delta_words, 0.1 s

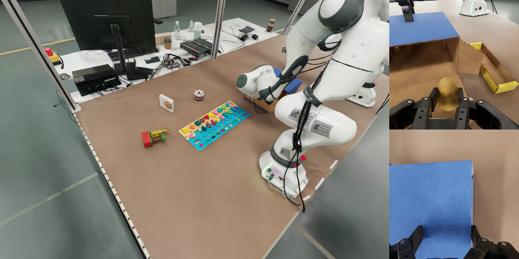R 691 635 1113, -16 97 -15, 73 22 65, 80. L 527 675 887, 74 57 35, 43 -1 -90, 38. Camera 752, 6 75 66, 100 -8 0

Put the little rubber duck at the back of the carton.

R down 5 tipaway 0 open 1 L right 9 down 4 away 8 tipaway 1 tipright 1 close 37
